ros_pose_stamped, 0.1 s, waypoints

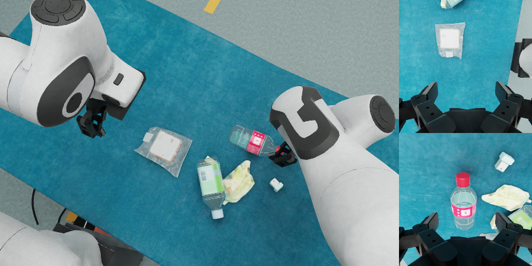R 480 -105 125, -2 39 -92, -100 -2 1, 85. L 318 246 295, -5 -1 -100, -100 -1 5, 85. Camera 127 -49 1023, 30 14 -94, 43 -91 0
right_pose: {position: {x: 0.4798, y: -0.1048, z: 0.1246}, orientation: {x: -0.698, y: 0.687, z: 0.146, w: 0.137}}
right_gripper: {position: 0.0849}
left_pose: {position: {x: 0.3182, y: 0.2461, z: 0.2950}, orientation: {x: 0.709, y: -0.705, z: -0.012, w: 0.021}}
left_gripper: {position: 0.0849}

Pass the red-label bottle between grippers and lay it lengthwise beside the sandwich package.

right_pose: {position: {x: 0.4852, y: -0.0949, z: 0.1073}, orientation: {x: -0.701, y: 0.685, z: 0.141, w: 0.138}}
